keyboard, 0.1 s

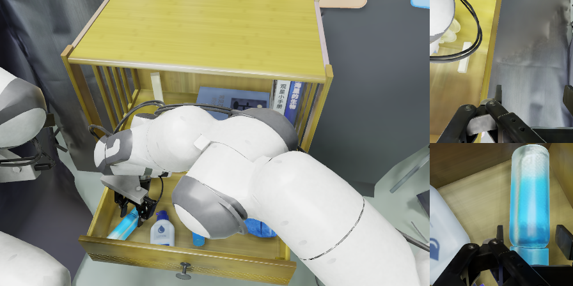R -255 910 488, -23 88 -41, -87 0 50, 61. L -400 520 519, 3 66 75, -99 9 -4, 70. Camera 960, 0 75 66, 100 0 0

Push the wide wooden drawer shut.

R> d4 r13 s4 x1 L> x1
